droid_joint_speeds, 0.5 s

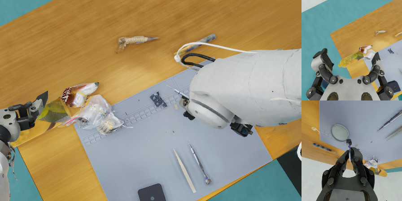R joints 31 -92 -71 -97 -135 -11 -15, 407 -112 71, 19 3 -98, -74 66 -13, 5. L joints 90 -84 -94 -126 78 -8 -65, 452 254 215, 79 -10 -61, -15 -99 -3, 121. Camera 224 21 916, 23 -4 -97, -17 -99 0

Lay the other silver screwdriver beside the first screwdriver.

[0.03, 0.20, 0.08, -0.33, 0.34, -0.28, 0.15, 1.00, 0.00, 0.00, 0.00, 0.00, 0.00, 0.00, 0.00, 0.00]
